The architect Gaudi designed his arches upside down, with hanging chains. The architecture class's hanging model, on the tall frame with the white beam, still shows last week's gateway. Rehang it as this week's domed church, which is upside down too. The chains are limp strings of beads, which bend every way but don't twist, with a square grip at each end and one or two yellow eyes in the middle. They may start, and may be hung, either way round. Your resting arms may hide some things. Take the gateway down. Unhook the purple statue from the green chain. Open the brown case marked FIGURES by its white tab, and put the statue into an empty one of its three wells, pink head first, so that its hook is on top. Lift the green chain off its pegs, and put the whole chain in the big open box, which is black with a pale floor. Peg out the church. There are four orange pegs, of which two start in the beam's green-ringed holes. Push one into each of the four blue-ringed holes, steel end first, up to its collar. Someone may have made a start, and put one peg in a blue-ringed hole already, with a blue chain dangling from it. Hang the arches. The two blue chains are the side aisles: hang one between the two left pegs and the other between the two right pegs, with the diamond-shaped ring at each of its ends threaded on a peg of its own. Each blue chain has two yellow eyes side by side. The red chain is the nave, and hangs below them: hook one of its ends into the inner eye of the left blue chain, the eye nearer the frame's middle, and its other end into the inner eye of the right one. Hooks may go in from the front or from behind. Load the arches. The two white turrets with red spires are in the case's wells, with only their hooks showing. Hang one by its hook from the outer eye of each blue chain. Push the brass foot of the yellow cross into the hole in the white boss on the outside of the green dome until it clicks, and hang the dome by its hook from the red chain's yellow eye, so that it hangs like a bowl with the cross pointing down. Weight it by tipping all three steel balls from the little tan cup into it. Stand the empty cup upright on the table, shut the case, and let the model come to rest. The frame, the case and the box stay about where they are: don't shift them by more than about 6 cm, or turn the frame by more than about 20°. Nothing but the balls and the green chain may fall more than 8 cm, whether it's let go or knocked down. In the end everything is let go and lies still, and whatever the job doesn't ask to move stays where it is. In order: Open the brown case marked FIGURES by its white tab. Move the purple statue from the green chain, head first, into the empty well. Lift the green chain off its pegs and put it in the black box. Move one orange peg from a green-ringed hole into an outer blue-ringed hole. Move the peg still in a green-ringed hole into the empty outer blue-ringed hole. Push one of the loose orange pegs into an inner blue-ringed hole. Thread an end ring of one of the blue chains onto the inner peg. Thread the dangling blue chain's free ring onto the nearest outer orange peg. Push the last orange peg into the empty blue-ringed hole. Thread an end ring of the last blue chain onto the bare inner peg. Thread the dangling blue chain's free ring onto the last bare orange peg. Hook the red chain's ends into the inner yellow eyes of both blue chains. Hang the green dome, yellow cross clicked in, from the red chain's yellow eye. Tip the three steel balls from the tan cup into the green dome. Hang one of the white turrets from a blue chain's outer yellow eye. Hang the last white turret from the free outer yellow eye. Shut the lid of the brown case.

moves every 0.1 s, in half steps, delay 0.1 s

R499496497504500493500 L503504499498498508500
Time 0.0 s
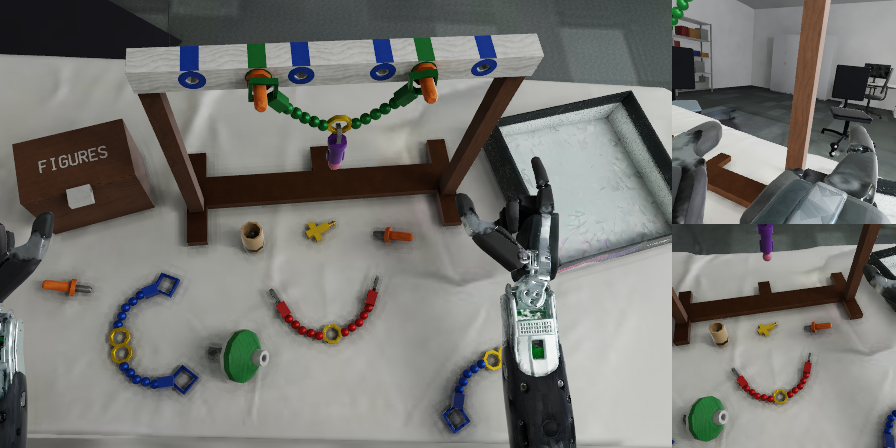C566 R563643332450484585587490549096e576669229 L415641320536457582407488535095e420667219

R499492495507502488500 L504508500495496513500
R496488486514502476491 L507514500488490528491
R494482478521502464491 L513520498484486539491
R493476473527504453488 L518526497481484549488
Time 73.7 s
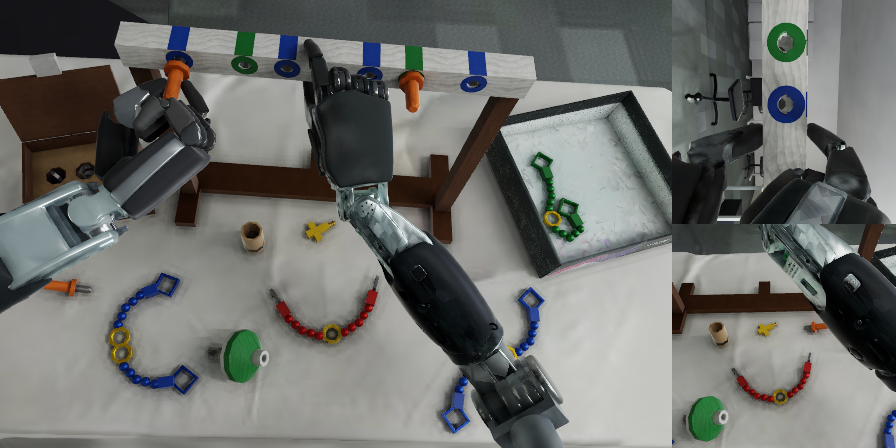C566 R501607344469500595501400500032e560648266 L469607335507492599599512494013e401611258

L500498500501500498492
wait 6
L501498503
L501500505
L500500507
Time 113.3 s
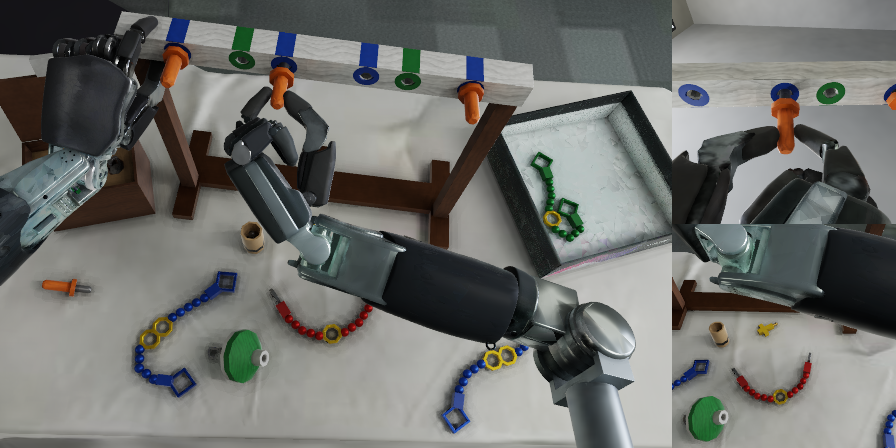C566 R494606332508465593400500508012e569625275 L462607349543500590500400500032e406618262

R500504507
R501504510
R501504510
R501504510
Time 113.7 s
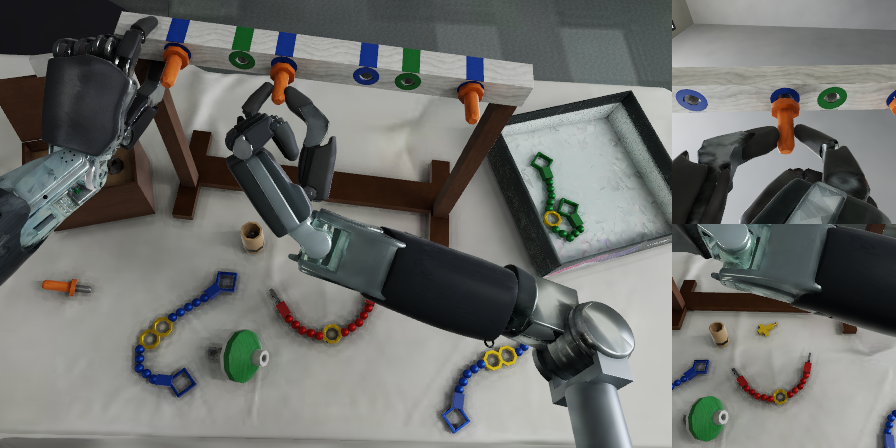C566 R495606334508465593400499508012e568625275 L462607349543500590500400500032e406618262

R501504510
R500500500
R500500500 L504500498
hold
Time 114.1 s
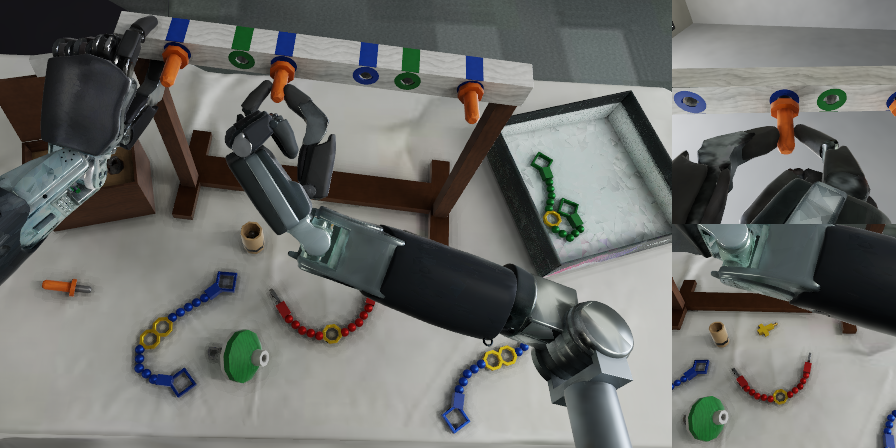C566 R494606334508465593400500508012e568625276 L462607349543500590500400500032e406618262

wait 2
R501502503501500503493
R501502503501500505493
R500500500500500507493
R499500497500502507493
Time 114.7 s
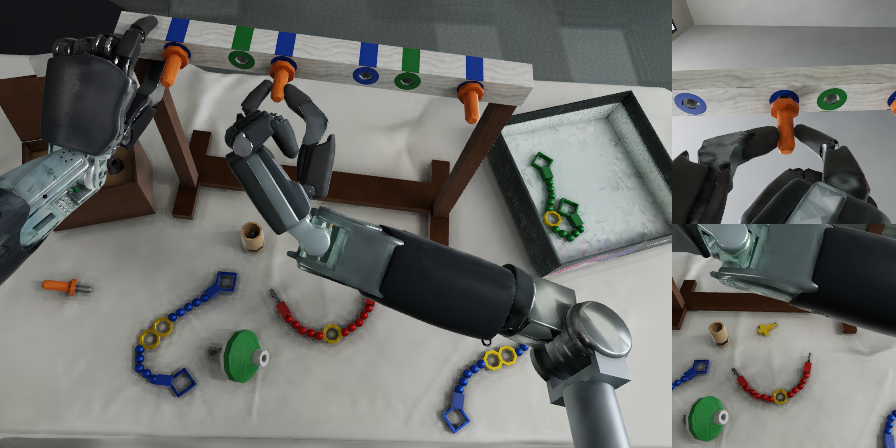C566 R494606334508465593400497508012e568625276 L462607349543500590500400500032e406618262

R499500497500502507493
R499502502500502507493
R500502504500502507493
R500502504
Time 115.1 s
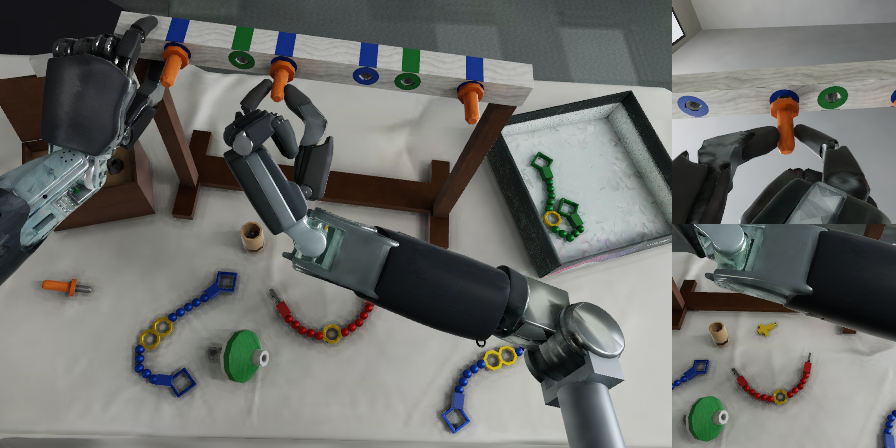C566 R494606334512465593401492509012e567626275 L462607349543500590500400500032e406618262

R500502500500500504493
R501502498500502507493
R500502496500502507493
R500504500499502506493
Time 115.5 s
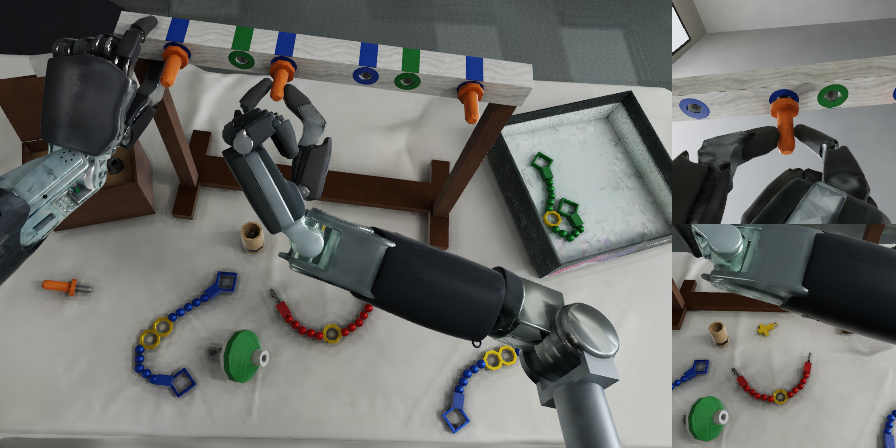C566 R494606334514465593401488510012e566627275 L462607349543500590500400500032e406618262

R500504504
R500504507
R501504503
R501504498
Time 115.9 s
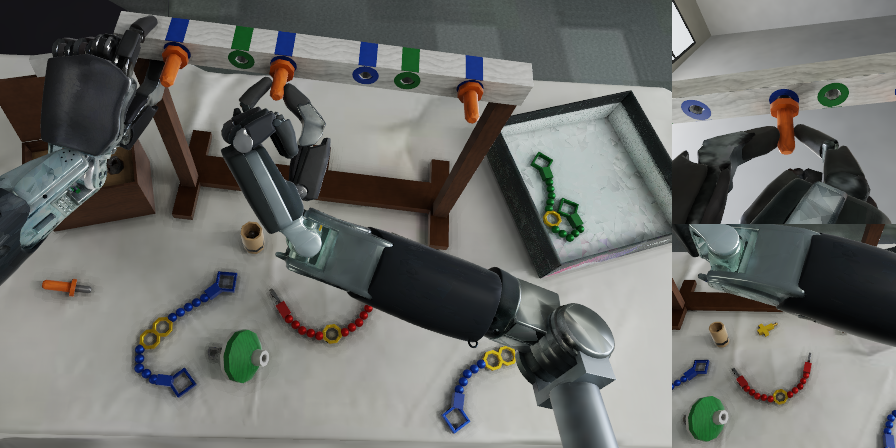C566 R494606335515465593402485510012e565628275 L462607349543500590500400500032e406618262

L504500498
hold
R500504504
R500506507
R500500500
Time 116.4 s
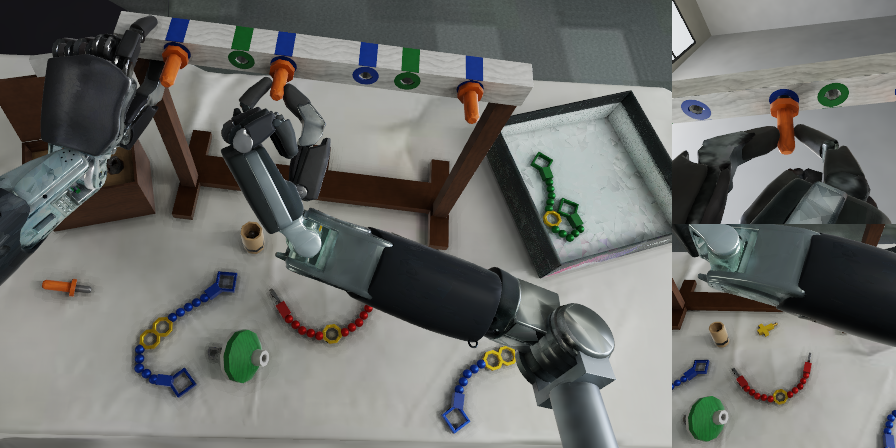C566 R494606335515465593402485510012e565628275 L462607349543500590500400500032e406618262

L504500498
L504500498
hold
hold
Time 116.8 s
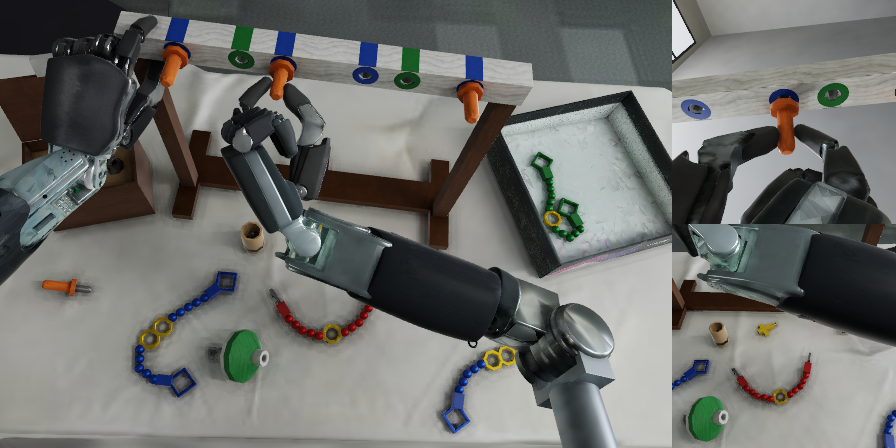C566 R494606335515466593402485511012e565628275 L462607349543500590500400500032e406618262

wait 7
R500500500501498498493
R500500500500498496493
R500502500500498493493
R500502500500498493493
R501502498500500493493
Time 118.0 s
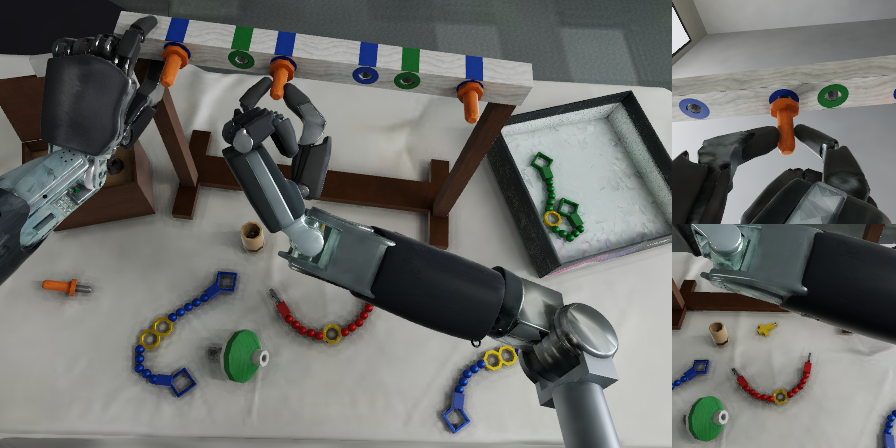C566 R494606335513465593401489509012e566627275 L462607349543500590500400500032e406618262

R500502500500500493493
R501502503500498493493
R501502505499498490493
R501502505499500490493
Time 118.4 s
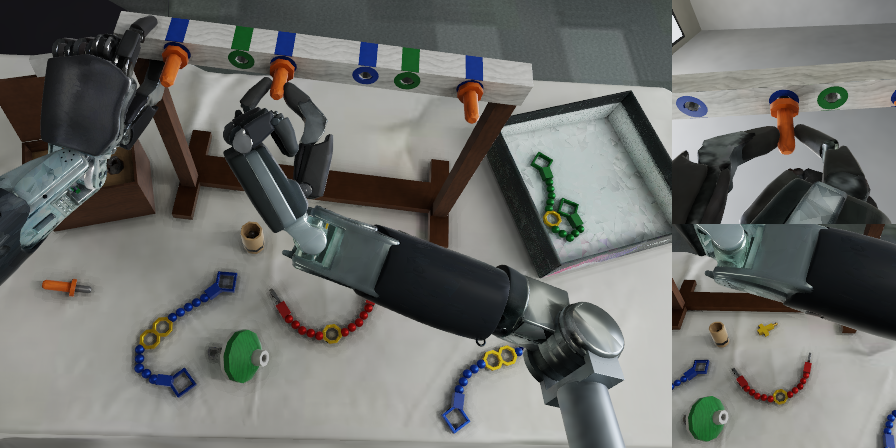C566 R494606335510465593401494509012e567626276 L462607349543500590500400500032e406618262

R501502503500500493493
R501502503500498493493
R501502503500498493493
R501502503500500493493
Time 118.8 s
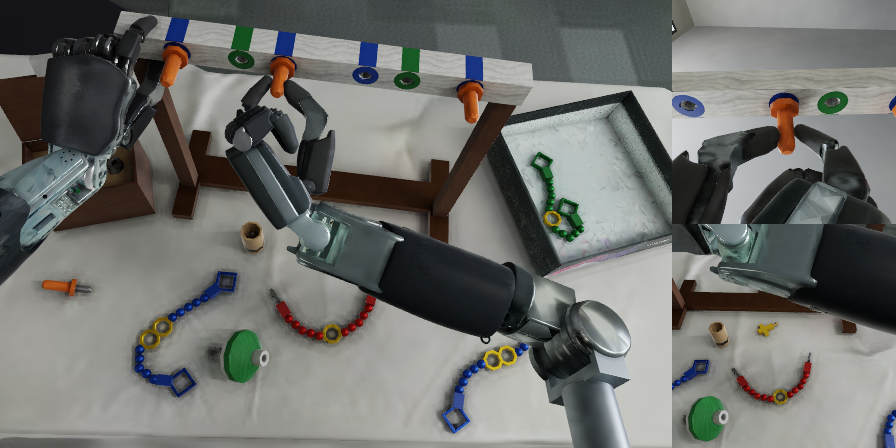C566 R494606336508465593400499508012e568625276 L462607349543500590500400500032e406618262

R502502501500500493493
R500502500498498492493e508484502
R500502500498498492493e508482502
R501502498501498491493
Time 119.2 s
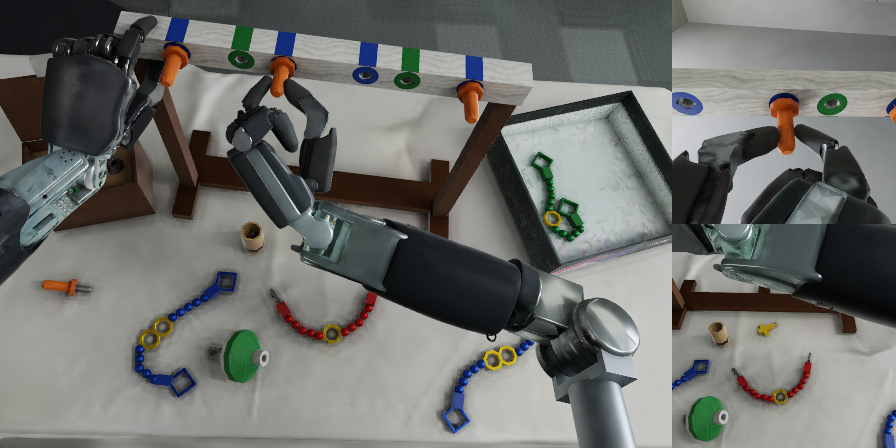C566 R494606336505466594400504507012e569623276 L462607349543500590500400500032e406618262

R501502498501498491493
R501504503500500493493
R501504505500500493493
R500504504
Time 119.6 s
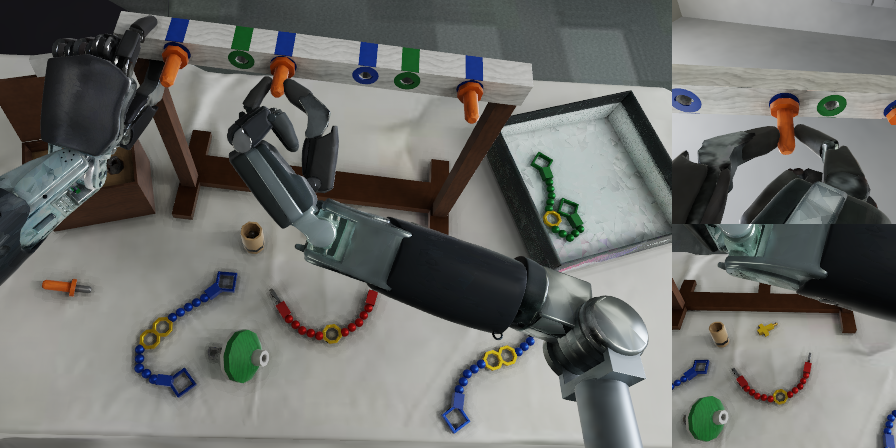C566 R494606336503465594401508506012e570621276 L462607349543500590500400500032e406618262

R502504501 L504500498
R501504498 L504500498
R500502496 L504500498
R499504497 L504500498
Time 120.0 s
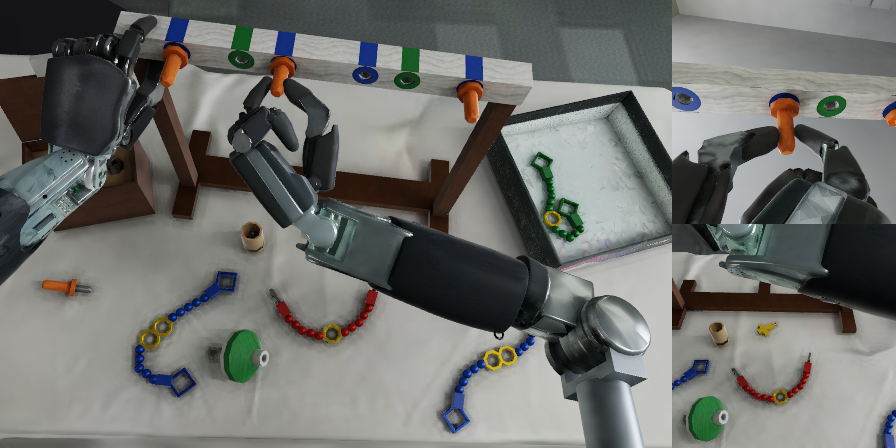C566 R494606336502465594401510506012e570621276 L462607349543500590500400500032e406618262

R500504500
R501504505
R500504507
R500500500
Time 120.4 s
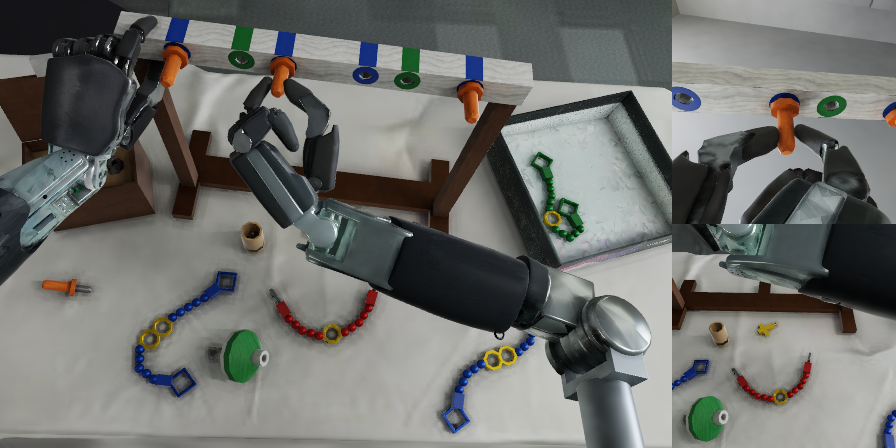C566 R494606336502465594401510506012e570621276 L462607349543500590500400500032e406618262

R500500500 L504500498
R501500498 L504500498
L504500498
L504500498
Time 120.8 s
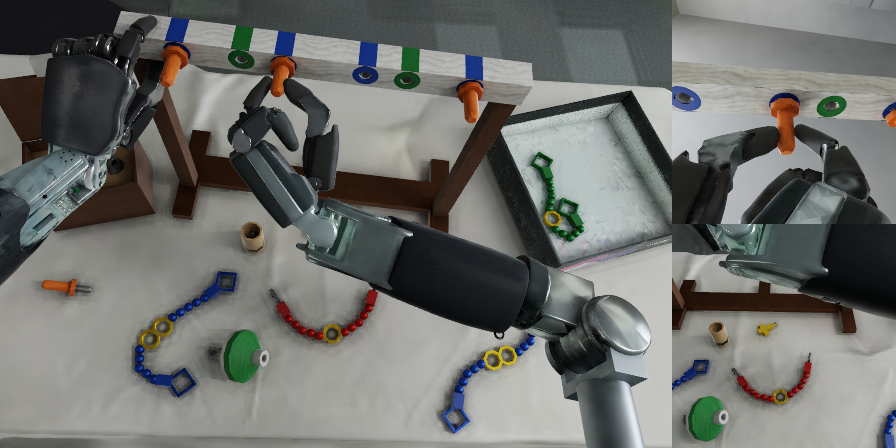C566 R494606336502466594401510506012e570621276 L462607349543500590500400500032e406618262

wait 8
R502502501
R502502504
R501502505
R500500500
L504500498
L504500498
hold
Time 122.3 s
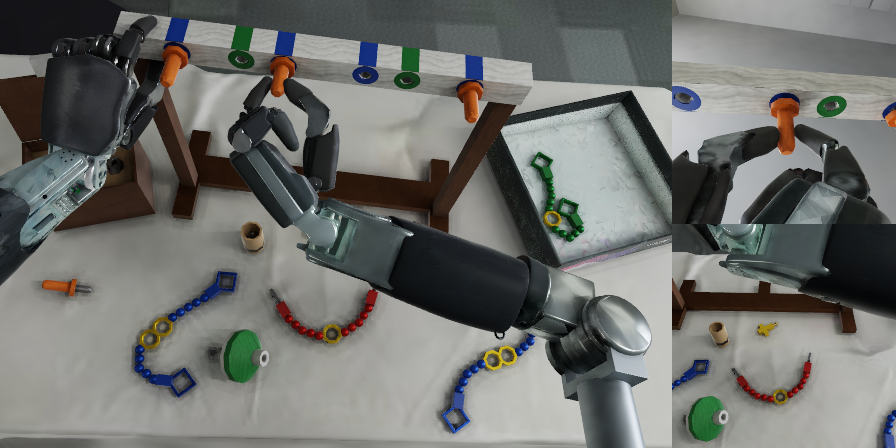C566 R494606336502466594401510506012e570621276 L462607349543500590500400500032e406618262

R500500500500500500514 L504500498500500500514
R500502500500500500507 L504500498500500500506
R500502500500500500516 L504500498500502500519
R499502497500500500514 L499500502501500498518
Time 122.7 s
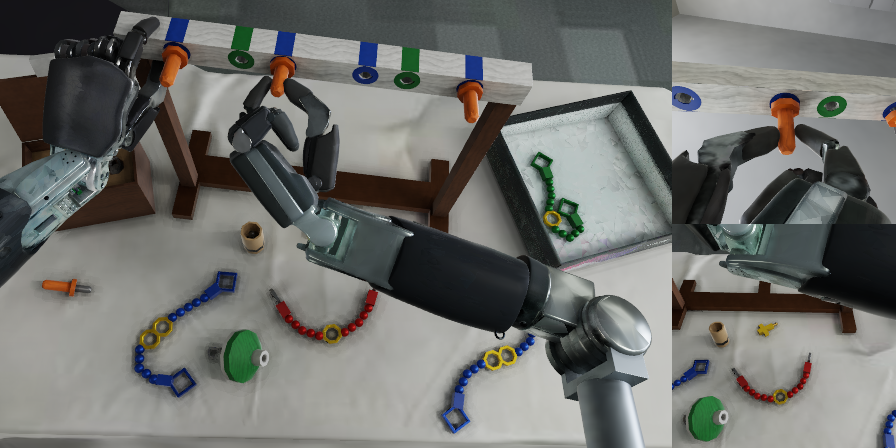C566 R494606336502466594401510506014e570621276 L463607349544500590500400500034e406618261

R498498487500500500509 L492500491501498498510
R498496476500500500505 L486498480
R502494453 L472500456
R506492434497498501500 L465504436
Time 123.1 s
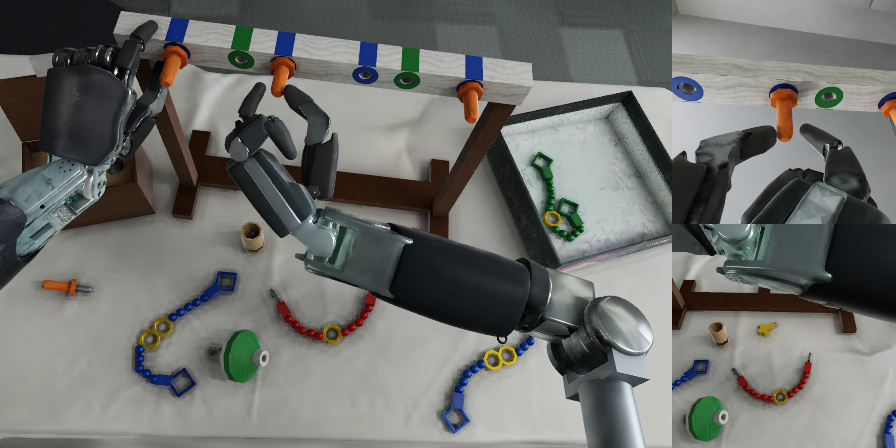C566 R494605330502466594401511506021e573621275 L461608344544500590500400500043e402617258

R549512443487496499500 L476530442503512523496
R591528458478494499500 L490552453507528543500
R611538467473494498500 L495568460508532551495
R613538468473496498500e606510425 L499572462508532553500
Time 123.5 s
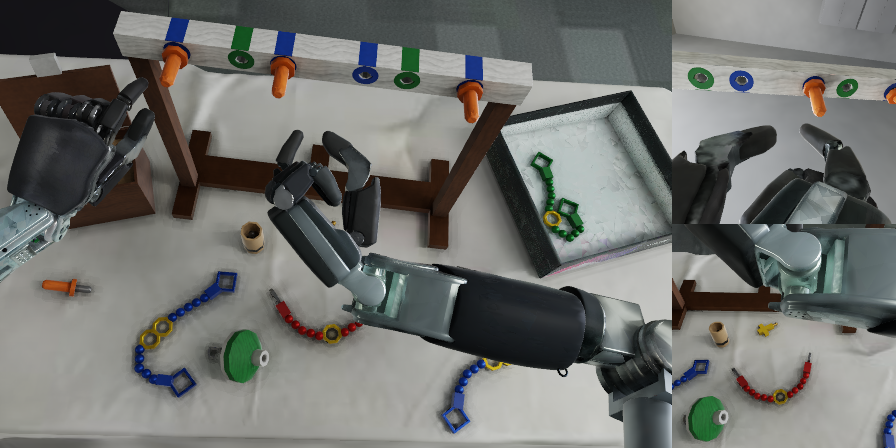C566 R506609321498478597401512501021e585622269 L460615333556507582520402495043e396614251

R613538468474496497500e601500413 L499574465508532553492
R613540468473496498500 L501574466508534553493e495498493
R613536468473496498500 L503574467508534553492e498502496
R613536468474496497500 L503572467508534553494
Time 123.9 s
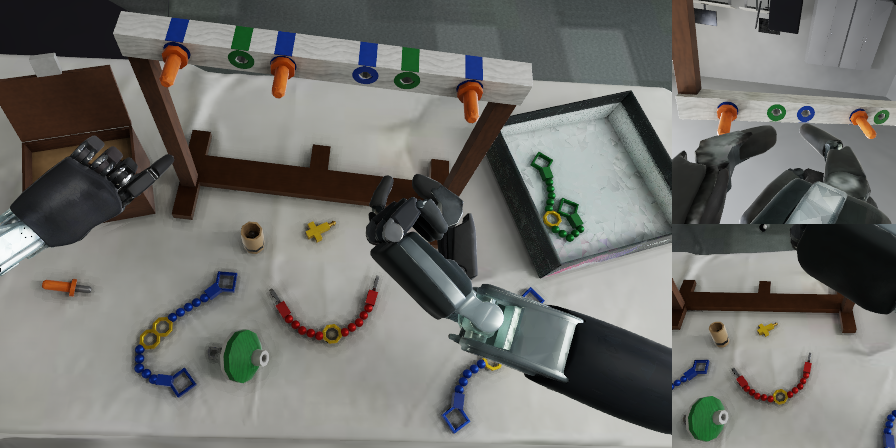C566 R529617314493498600401513493021e606619250 L461632325569529566555419479033e394611249

R616538468474496497500 L506574466508536553500
R614540467474496497500 L507572467509534552500
R615540469475496495500 L510574467508534553500
R615540469473496494500 L513574466508536553500
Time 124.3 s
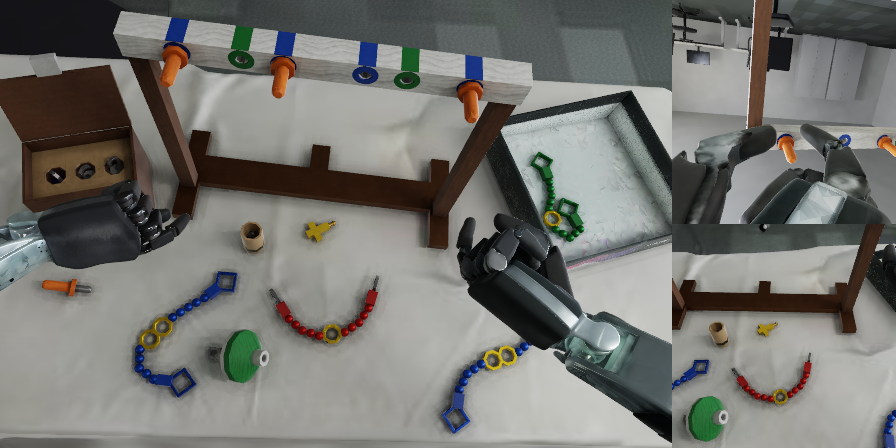C566 R552625307487518598402511485021e616602227 L463649317567555550574448457028e395610251

R618538469473498494500 L514572469508536551500e516508521
R616540468473498494500 L514572469508534551500e519512523
R613540468473498494500 L512564472507530543500
R610538469473496494500 L512556475506528538500
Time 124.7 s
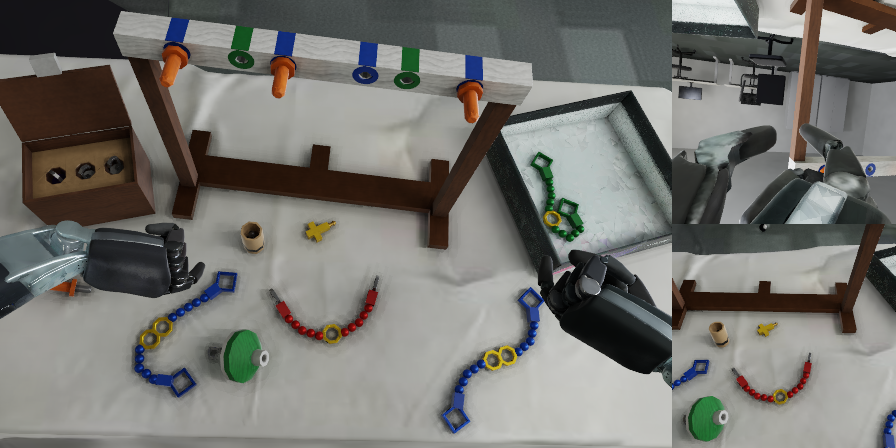C566 R575633300483537591403510478021e613582215 L465665310552576538574481436028e399611255

R596532475477496496500 L511542481504520530500
R582526478481498496500 L509532484503516523500
R561520482486500496500 L506522490503512515500
R546516488489500498500 L504514493501508510500
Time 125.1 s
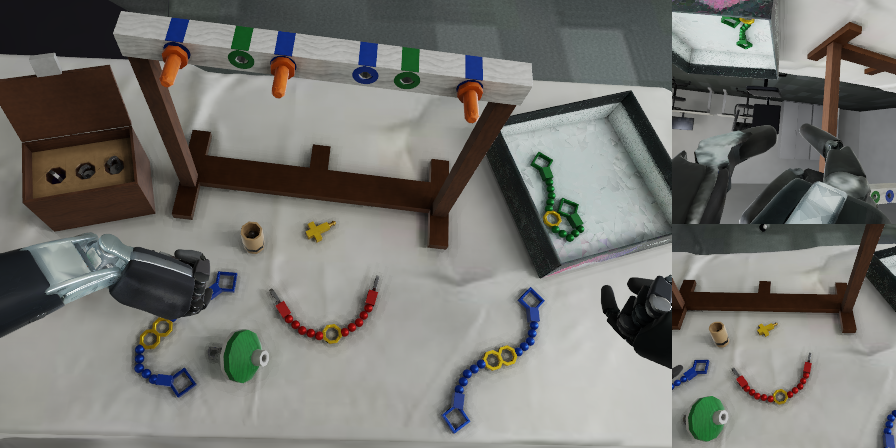C566 R593639294481551584404508474021e611577213 L467674306540586533566498425028e402611259

R534512490491498499500 L501506498
R528512491494500499500
R516508496
R505502499
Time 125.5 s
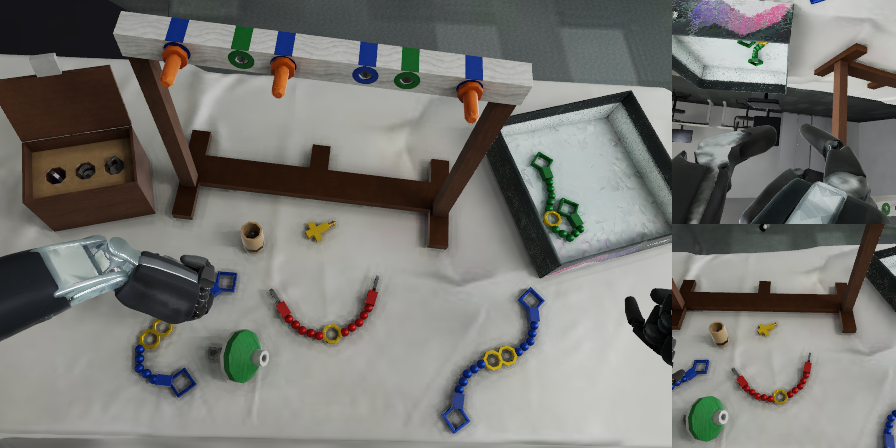C566 R600641292482556581404508473021e611577213 L467675305538587532564500423028e403612260

hold
hold
L505512503
L506524506
L509542508
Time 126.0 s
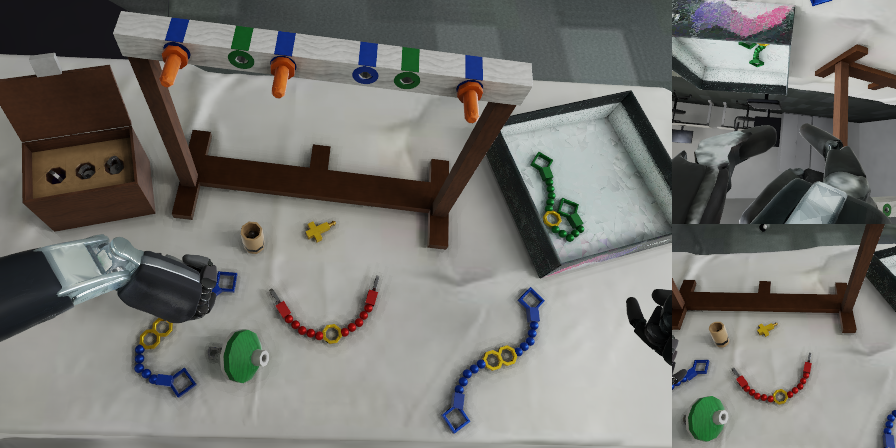C566 R601641292481556581404508473021e611577213 L468676305538587532564500423028e404613261

L510552510
L508546507
L504536505
L503524502
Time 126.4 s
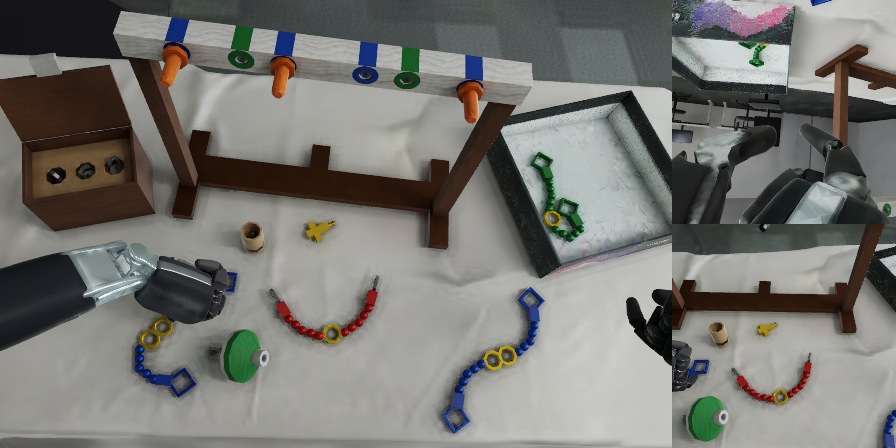C566 R601641292481556581404508473021e611577213 L470685307538587532564500423028e408618264

L500516500
L500508500500500500491
L498504499500500500491
L498504499500500500491
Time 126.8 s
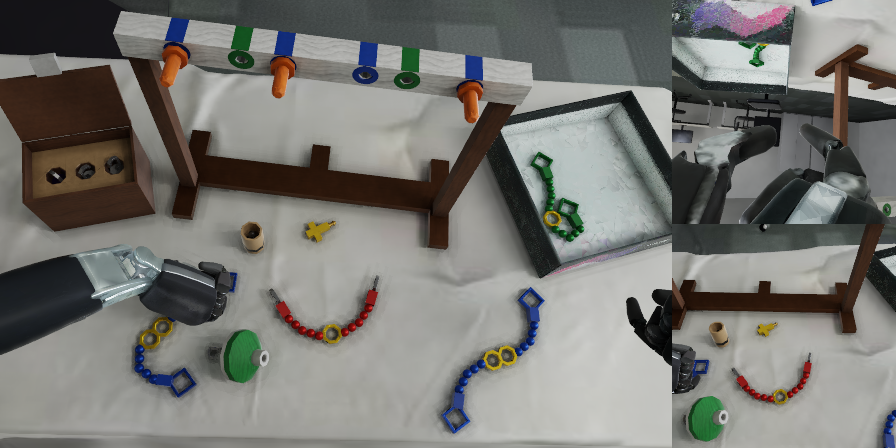C566 R601641292481556581404508473021e611577213 L470688307538587532564500423020e409619264

L498504499500498500494
L500504500500498500490
L500504500500500500492
L500504500500500500493
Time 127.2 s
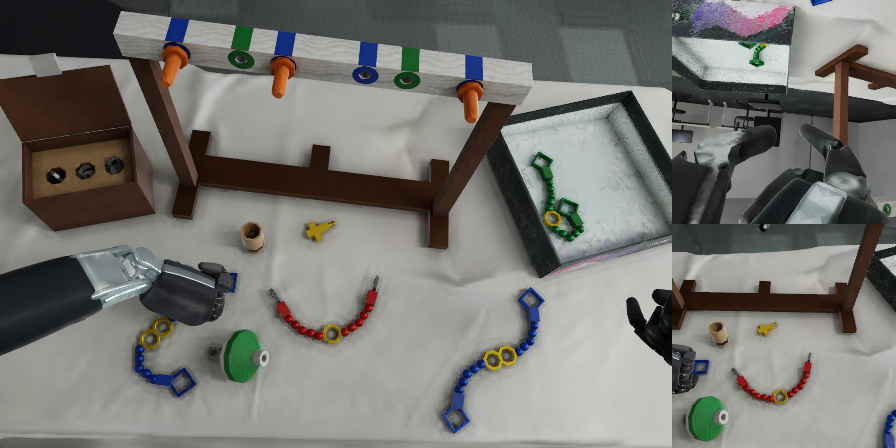C566 R601641292481556581404508473021e611577213 L470688307538586533564500423012e409620264

L498504499500500500493
L498504499500500500493
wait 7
L495492497
L492480493
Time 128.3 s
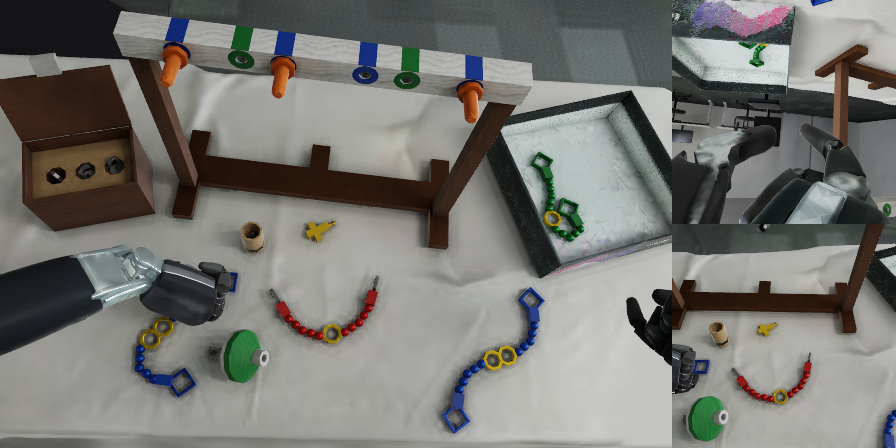C566 R601641292481556581404508473021e611577213 L470688307539586533564500423012e408619264

L484448488
L477420484
L473396487
L472384488
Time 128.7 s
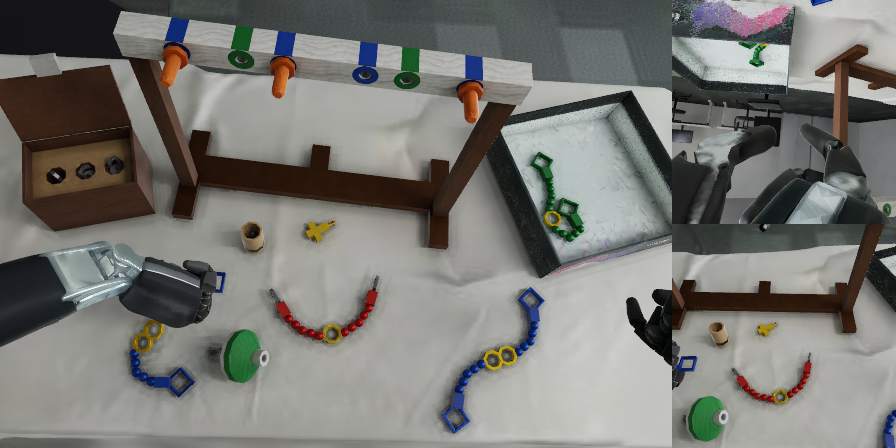C566 R601641292481556581404508473021e611577213 L466676304538587532564500423012e403612260

L477376500
L482374508
L495376516
L506382522
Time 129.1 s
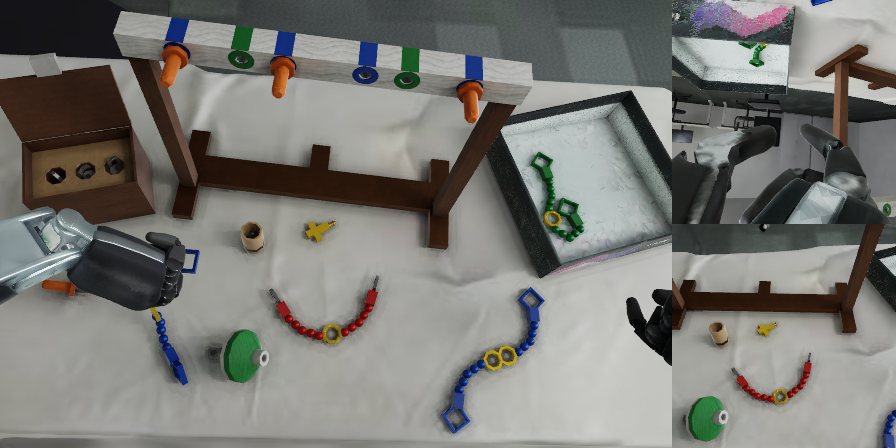C566 R601641292481556581404508473021e611577213 L462652304538587531564500423012e398600253

L518404524527492490493
L525424524551486483493
L534440517558486480493
L540446519560484480493
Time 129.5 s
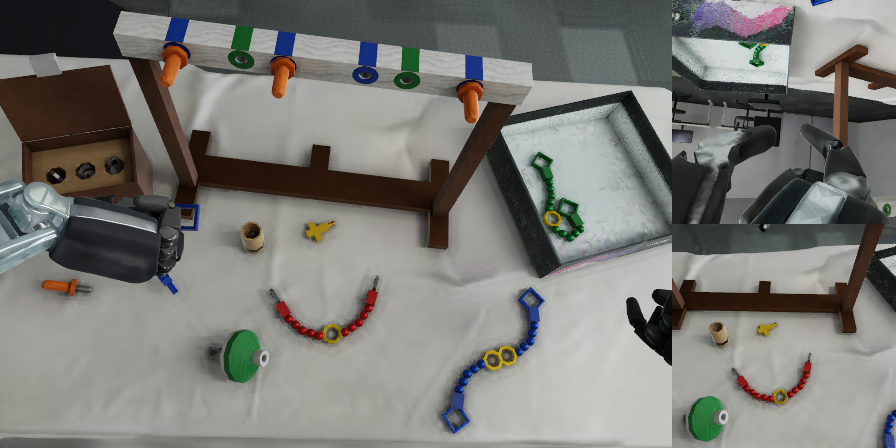C566 R601641292481556581404508473021e611577213 L467633309541573555570513429012e397595251

L546450520560484480493
L550450522560486480493
L554454522559486481493
L554454522560486480493
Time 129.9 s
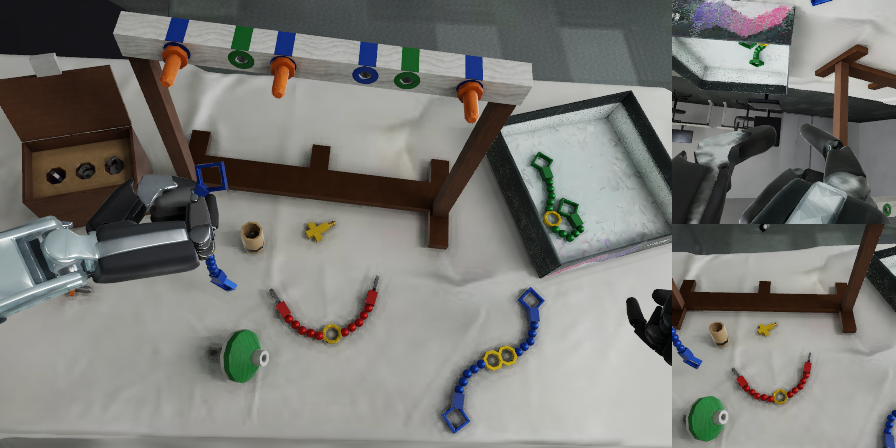C566 R601641292481556581404508473021e611577213 L476622315540533586581531450012e397597252

L555454520559488479493
L552458521558486480493
L547464523551488483493
L541470521546490485493
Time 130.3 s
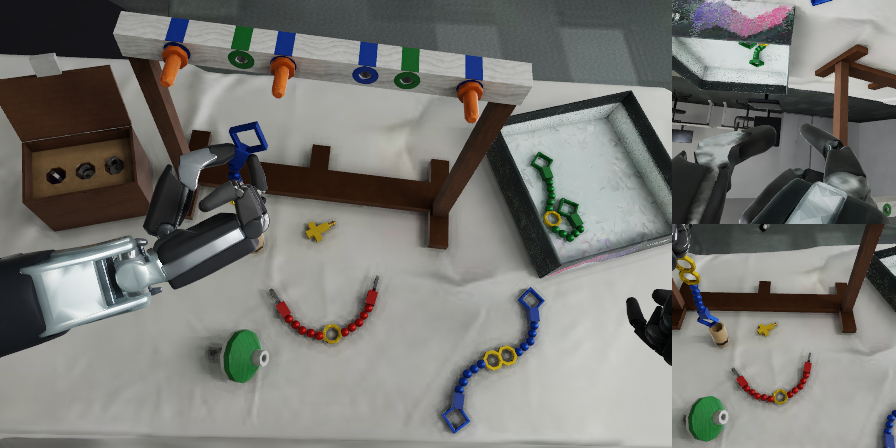C566 R601641292481556581404508473021e611577213 L487612320532485594590536475012e404602261

L525484533527492490493
L515498541507498495493
L506500534
L504502521
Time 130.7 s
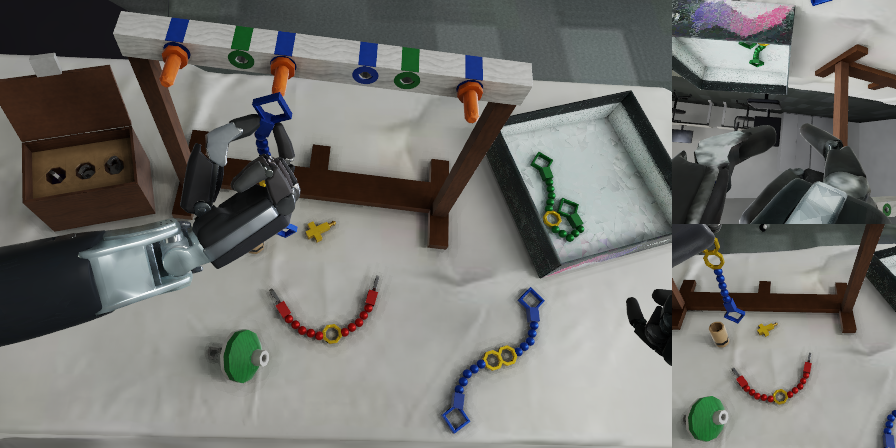C566 R601641292481556581404508473021e611577213 L492609327527468591593533485012e411605267

L501500510
hold
hold
hold
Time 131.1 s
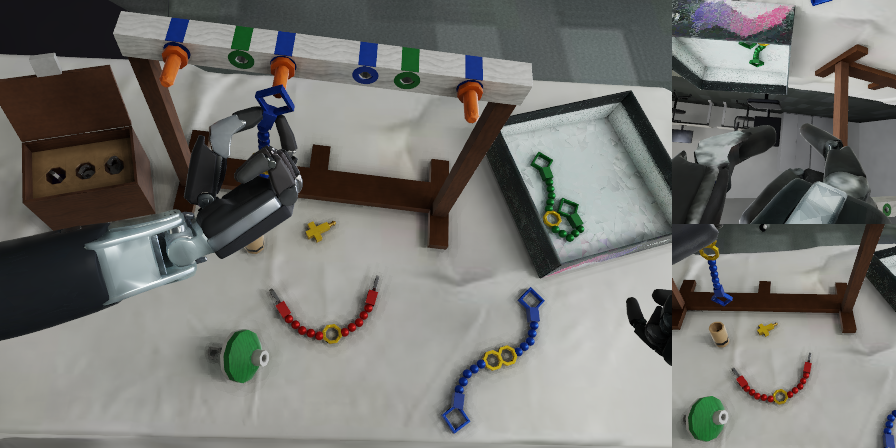C566 R601641292481556581404508473021e611577213 L492609328526468591593533485012e412606268

hold
hold
hold
hold
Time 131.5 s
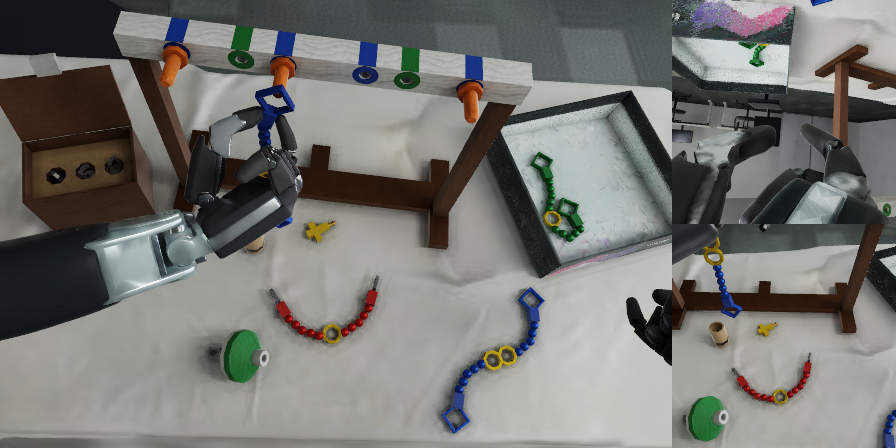C566 R601641292481556581404508473021e611577213 L492609328527468591593533485012e412606268

hold
hold
hold
hold
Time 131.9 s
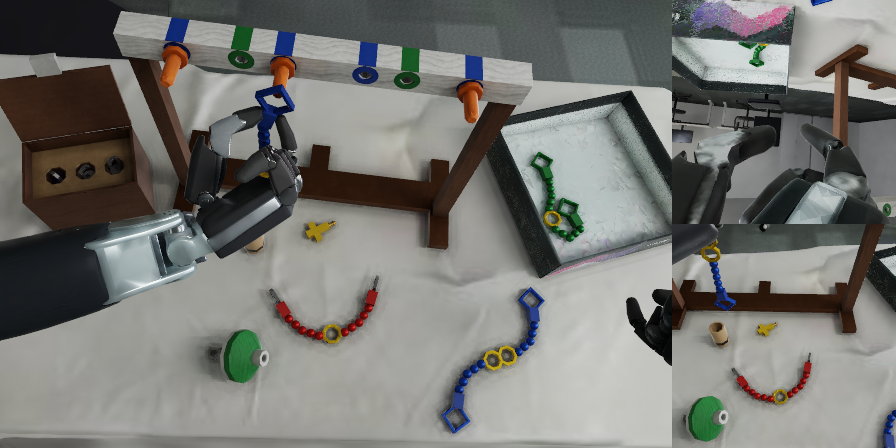C566 R601641292481556581404508473021e611577213 L492609328527468591593533485012e412606268

hold
hold
hold
hold
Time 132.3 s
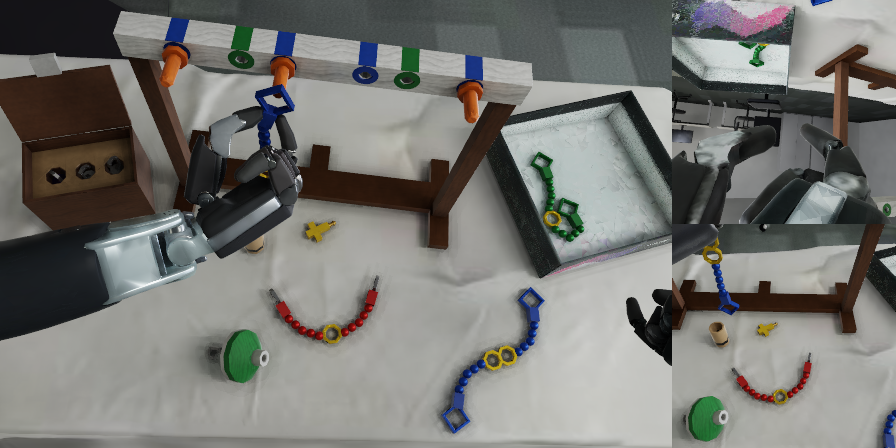C566 R601641292481556581404508473021e611577213 L492609328527468591593533485012e412606268

hold
hold
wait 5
L500500504
L499502509
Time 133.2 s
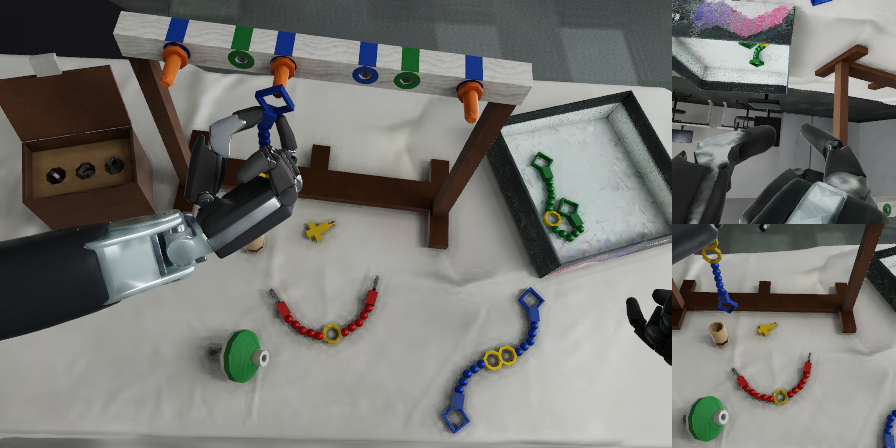C566 R601641292481556581404508473021e611577213 L492609329526468591593533485012e412606268

L501502510
L504502505
L504502505
L505502507
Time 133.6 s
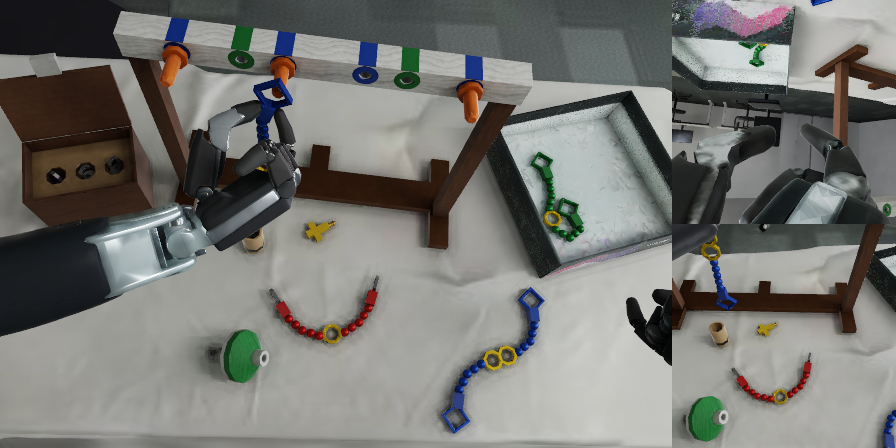C566 R601641292481556581404508473021e611577213 L492609330526468591593533485012e413606268

L504502509
L504504509
L504502505e507488504
L504502505e507488504
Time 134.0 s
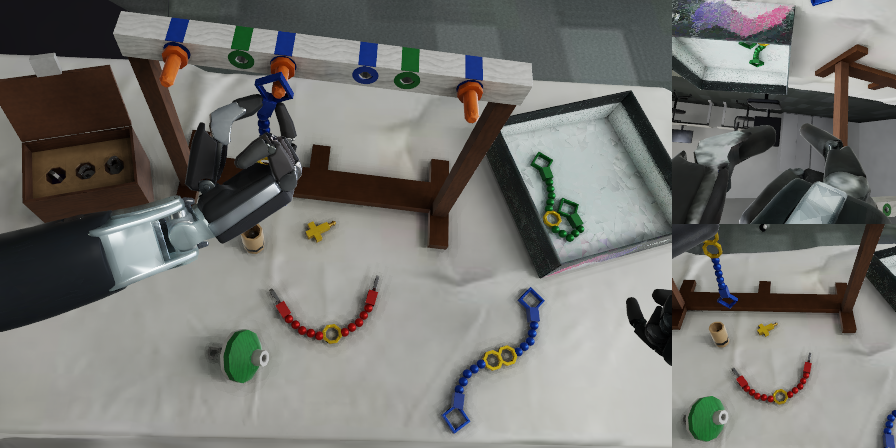C566 R601641292481556581404508473021e611577213 L492610332526468591593533485012e413606269

L503500506
L502504508
L505504507
L502504504
